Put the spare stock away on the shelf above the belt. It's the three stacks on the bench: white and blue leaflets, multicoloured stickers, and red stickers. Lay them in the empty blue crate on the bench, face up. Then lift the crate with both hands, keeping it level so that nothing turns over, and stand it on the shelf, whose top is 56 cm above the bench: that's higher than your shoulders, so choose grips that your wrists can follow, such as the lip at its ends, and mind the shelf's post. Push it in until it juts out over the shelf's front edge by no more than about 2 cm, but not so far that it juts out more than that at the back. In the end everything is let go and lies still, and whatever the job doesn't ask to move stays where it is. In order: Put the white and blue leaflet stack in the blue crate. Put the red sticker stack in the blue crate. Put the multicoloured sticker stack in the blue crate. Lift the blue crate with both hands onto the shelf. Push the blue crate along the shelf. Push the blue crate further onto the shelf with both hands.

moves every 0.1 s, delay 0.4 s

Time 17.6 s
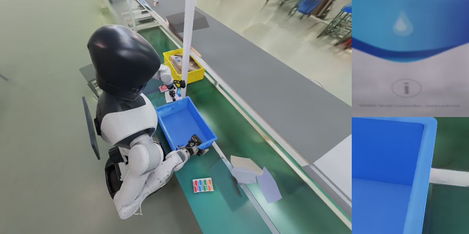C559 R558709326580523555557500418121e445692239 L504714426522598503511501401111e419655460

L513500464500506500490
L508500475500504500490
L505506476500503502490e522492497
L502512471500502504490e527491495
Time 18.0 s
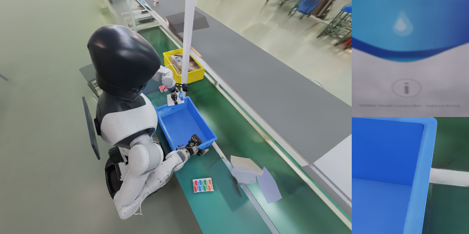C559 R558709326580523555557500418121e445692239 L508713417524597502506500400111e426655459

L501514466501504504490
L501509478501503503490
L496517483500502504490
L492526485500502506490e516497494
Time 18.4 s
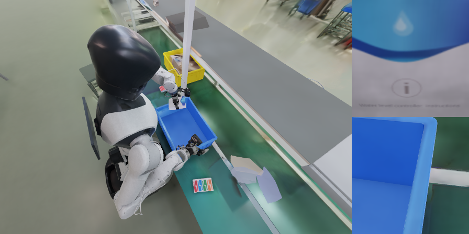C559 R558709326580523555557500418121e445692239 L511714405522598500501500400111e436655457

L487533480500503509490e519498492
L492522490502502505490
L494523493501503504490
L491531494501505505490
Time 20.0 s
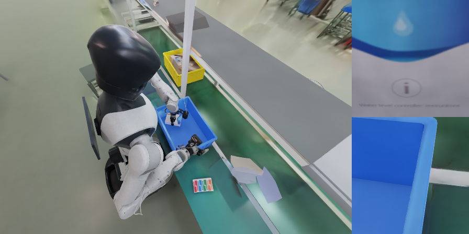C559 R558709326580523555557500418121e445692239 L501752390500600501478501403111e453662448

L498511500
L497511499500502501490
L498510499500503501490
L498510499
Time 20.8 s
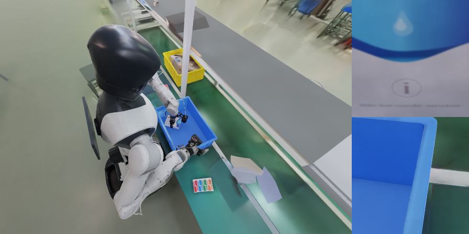C559 R558709326580523555557500418121e445692239 L500763390499600502470501405111e454666445

L498502499500501501509
L498502500
L498502500
L498502500
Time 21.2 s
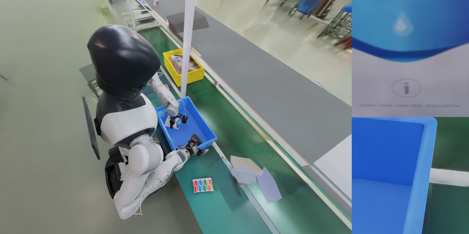C559 R558709326580523555557500418121e445692239 L500765390499600501468501405118e455667444

L498502500
L499502500
hold
hold
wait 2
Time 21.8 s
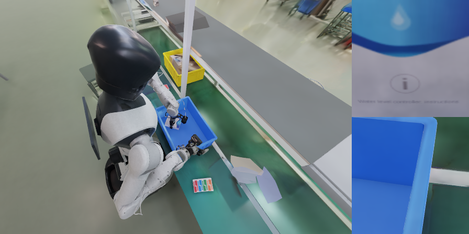C559 R558709326580523555557500418121e445692239 L500765390498600502468501405120e455667444

hold
L500478500499500498500
L500457500499500496500
L505442503498500493500
L506439503498500493500
L506439508498499493500
L507439509498499493500
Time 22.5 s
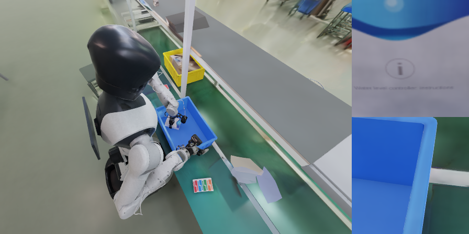C559 R558709326580523555557500418121e445692239 L499758390499600501468501405120e453664447

L506443519499498494500
L506445526499497494500
L504461533499495495500
L502475534500495496500
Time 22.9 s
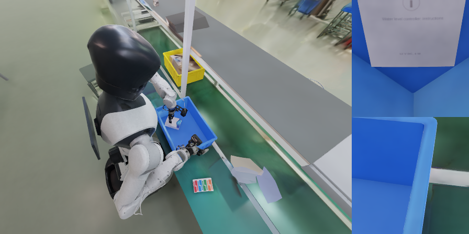C559 R558709326580523555557500418121e445692239 L500735392507600497468500405120e446654454

L498484535500495497500
L499489522500496498500e482485505
L498495524500495498500e482487504
L496499532501495499500
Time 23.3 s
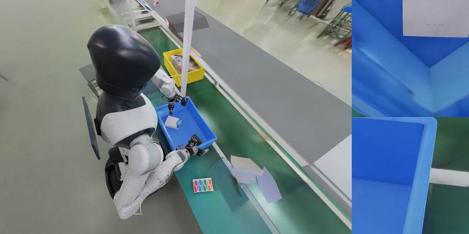C559 R558709326580523555557500418121e445692239 L501720403513599497474500404120e436645459

L494500539500493499500
L497500525500495499500
L495503525500495500500
L493506529500495500500
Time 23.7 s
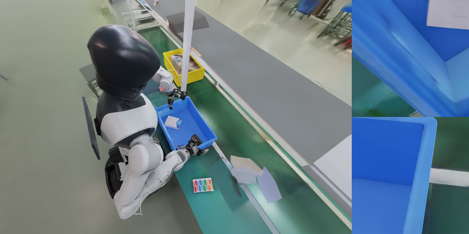C559 R558709326580523555557500418121e445692239 L500718412515599497478500402120e428642461

L491507538500492500500
L494505524500495500500
L494506524500495500500
L492508529500494500500
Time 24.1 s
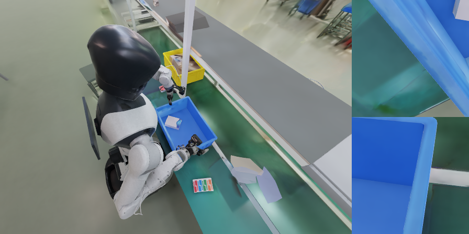C559 R558709326580523555557500418121e445692239 L498719425516599498486500401120e419641462

L489510537501492500500
L493506524500495500500
L493507523500495500500
L492509529500494499500
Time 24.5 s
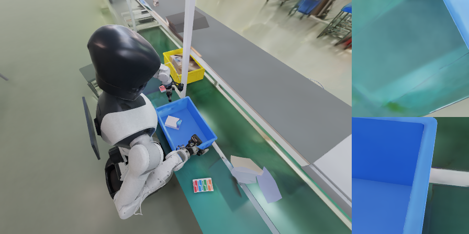C559 R558709326580523555557500418121e445692239 L496721436516599499494500400120e413640462

L488512536500493500500
L491508524500495500500
L492507523500495500500
L490509528500494500500
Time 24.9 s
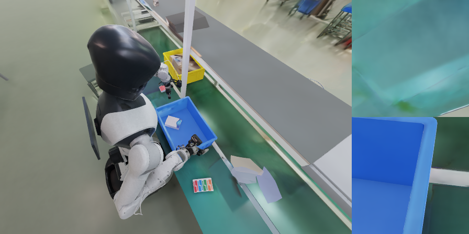C559 R558709326580523555557500418121e445692239 L494724445517599500500500400120e408640461

L487512536501492500500
L491508523500495500500
L491508523500495500500
L490510528500494499500
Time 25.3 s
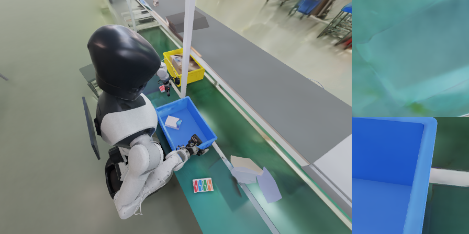C559 R558709326580523555557500418121e445692239 L490727456517599501507500400120e405640461

L486513535500492500500
L490509523500495500500
L491509523500495500500
L490511528500494500500
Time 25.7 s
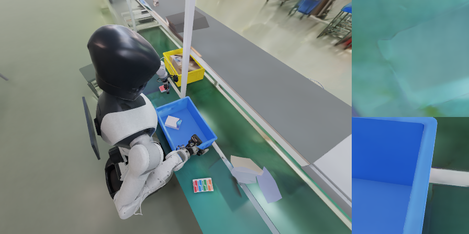C559 R558709326580523555557500418121e445692239 L487732469517598503516500401120e402640460

L486514534501492500500
L491509521501495500500e498506499
L491510521500495500500
L491512526500494498500
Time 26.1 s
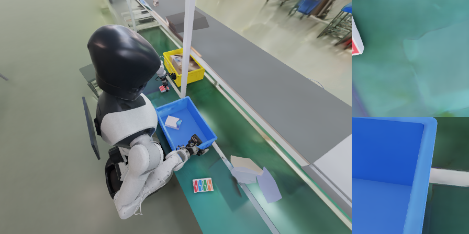C559 R558709326580523555557500418121e445692239 L483736479517598504524500403120e401641460

L486515531501493499500
L490511521500495500500
L493511515500496499500
L496512513500497499500
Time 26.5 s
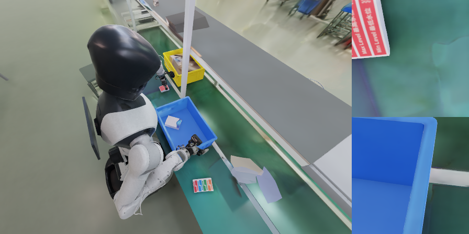C559 R558709326580523555557500418121e445692239 L479740489518598506532500405120e402643460

L493513512500497500500
L496510510
L496508508501498499500
L497506506
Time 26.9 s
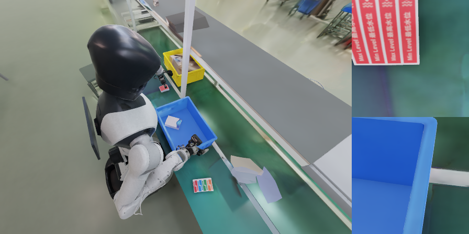C559 R558709326580523555557500418121e445692239 L477745496519598508537500407120e403644460

L497506505
L498505505500498500500
L498505505
L497505505
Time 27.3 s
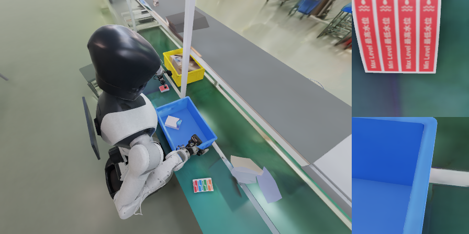C559 R558709326580523555557500418121e445692239 L475748500520598509539500408120e404645460

L498503503
hold
hold
hold
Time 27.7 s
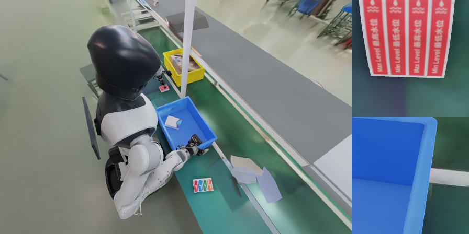C559 R558709326580523555557500418121e445692239 L474751502520598509541501409120e405646460

L501504500
L502508500
L501510500500501499500
L500510500
L499511501500501500500
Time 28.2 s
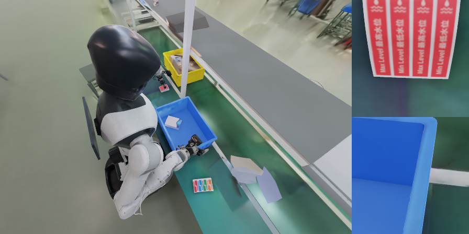C559 R558709326580523555557500418121e445692239 L474751502520598509541501409120e405647460

L501511500
L501510500500502501500
L500507500
L499507501
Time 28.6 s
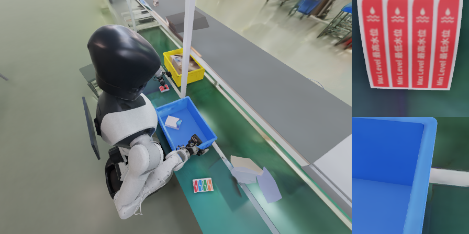C559 R558709326580523555557500418121e445692239 L475755503521597509540500408120e407648460

L499509501
L499511500
L499511500
L499510500
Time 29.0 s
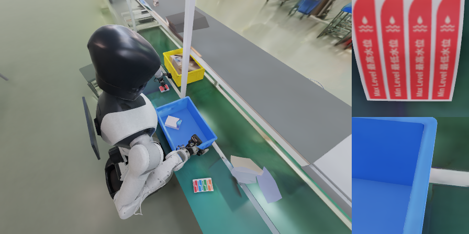C559 R558709326580523555557500418121e445692239 L475758502521597508538500408120e409650460

L499508500
L499508500
L499508500
L499508500
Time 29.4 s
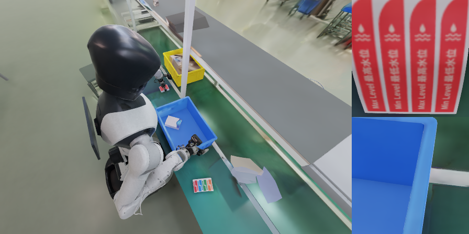C559 R558709326580523555557500418121e445692239 L475763503521597509538500408120e411652460

L500506500
L500503500500500500460
L500501500500500500460
L499500500500500500460
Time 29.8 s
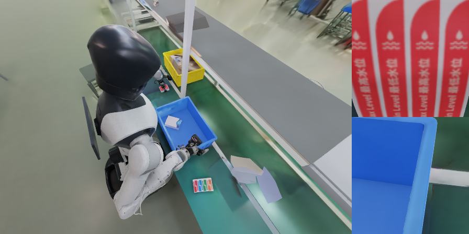C559 R558709326580523555557500418121e445692239 L475766503520597509538500408120e412654460

L499500500500500500460
L499500500500500500460
L499500500500500500460
L500500500500500500460
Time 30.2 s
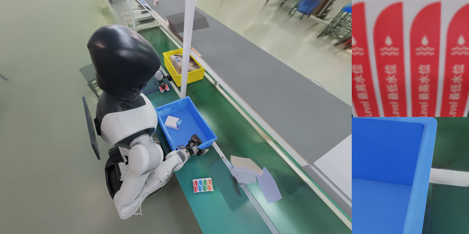C559 R558709326580523555557500418121e445692239 L475766503520597509538500408086e413654460

hold
hold
hold
hold
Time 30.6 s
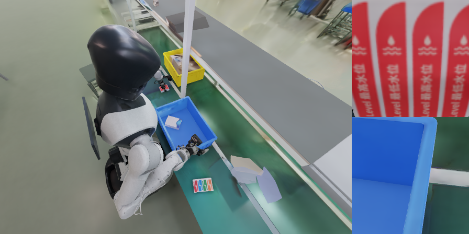C559 R558709326580523555557500418121e445692239 L475766503521597509538500408086e412654460

L501487494500502500490
L503473489500504500490
L511459481500508499490
L517452472501511498490
L520452464501514498490
L521455461500514498490
L522458459500514498490
L523460459501515498490
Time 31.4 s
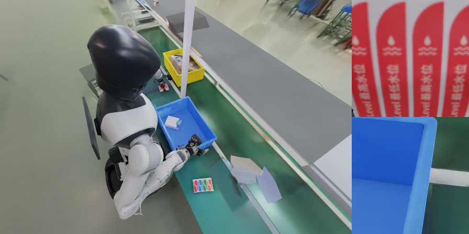C559 R558709326580523555557500418121e445692239 L475754494520598506528500404086e406648460

L516475476501509498490
L509488493500503498490
L501496502
L502497502
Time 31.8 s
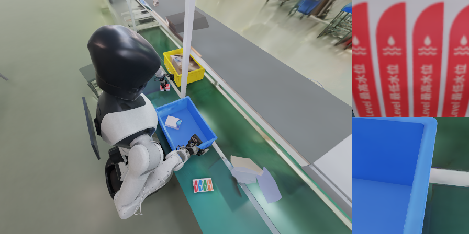C559 R558709326580523555557500418121e445692239 L481740480520598502511500401086e400642459

L503497502
L503497502
L503497502
L502498501
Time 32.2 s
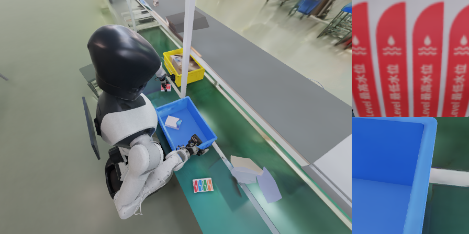C559 R558709326580523555557500418121e445692239 L483736476522598501505500400086e399641459

hold
hold
hold
L508488481500505500490
L515476463500511500490
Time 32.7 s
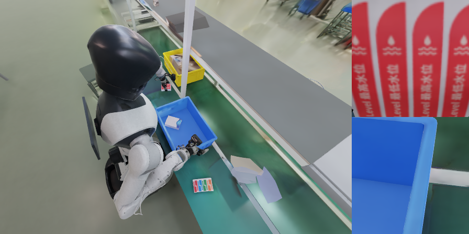C559 R558709326580523555557500418121e445692239 L484736476522598501506500400086e399641459

L520474459500513499490
L517480466501510499490
L514484468501509499490
L509490478500506499490
L510491479500506500490
L512490474500507500490
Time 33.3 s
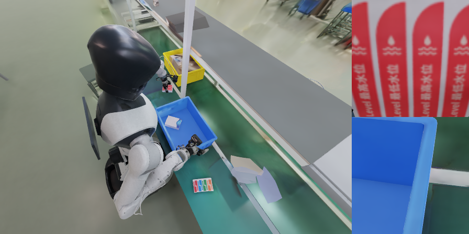C559 R558709326580523555557500418121e445692239 L489727462522598498492500400086e400640460

L517486466500509499490
L510491478500506500490
L511493477500506500490
L512493472500506500490
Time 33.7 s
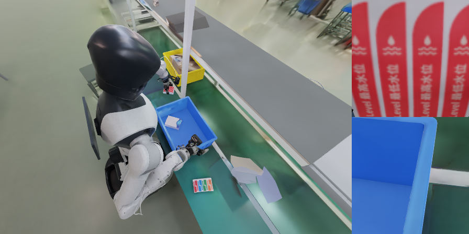C559 R558709326580523555557500418121e445692239 L492724454522598497484500401086e402640460

L516491465500508499490e519509502
L511494478500506500490e512508501
L511498476499505500490
L512499472500506500490
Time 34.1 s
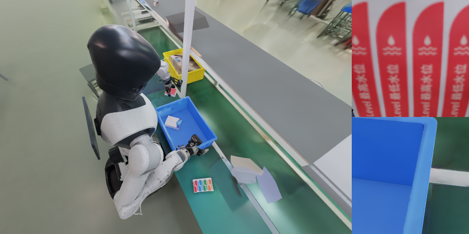C559 R558709326580523555557500418121e445692239 L497720444521598495475500403086e407641461

L515497465500508500490
L510497477500505500490
L512499477500505500490
L514501473500505500490
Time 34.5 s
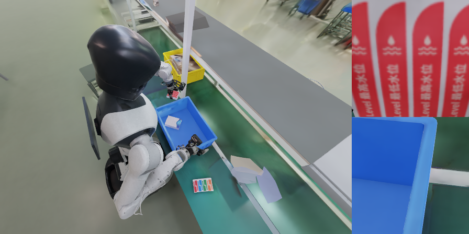C559 R558709326580523555557500418121e445692239 L502718433521598493467500406086e414644461

L517502466500507500490
L510502479500504500490
L511504479500504500490
L514507474500504500490
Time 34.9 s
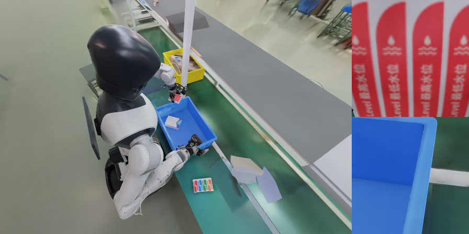C559 R558709326580523555557500418121e445692239 L507717423520598491459500409086e422646461

L517509466500506500490
L510506479500504500490
L509509480500503501490e521499494
L513514476500503501490e527500491
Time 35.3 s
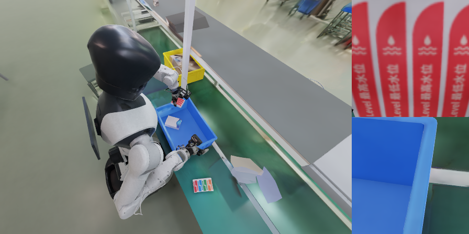C559 R558709326580523555557500418121e445692239 L512718412520597490453500412086e432648460

L516515470500504500490
L511510482
L510514482500502500490
L512520478501503501490
